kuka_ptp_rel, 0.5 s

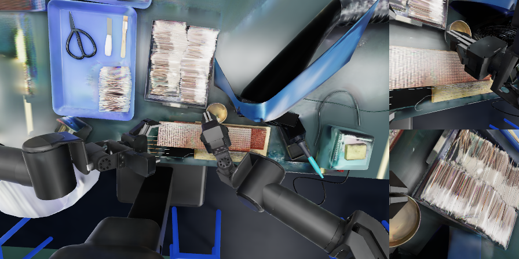R joints 103 -104 -50 -132 -80 7 -37, 299 -213 49, 51 25 -82, 44 -90 0, 6. L joints -42 37 -71 -137 44 68 -8, 230 -71 125, 0 -64 -77, -100 0 0, 104. Camera 447 -154 797, -25 -2 -97, 7 -100 1

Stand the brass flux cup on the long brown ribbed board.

R: PTP_REL {A1 -2.95, A2 4.18, A3 -1.02, A4 -4.85, A5 -1.27, A6 4.45, A7 -0.51}
R: GRIP(0.0)
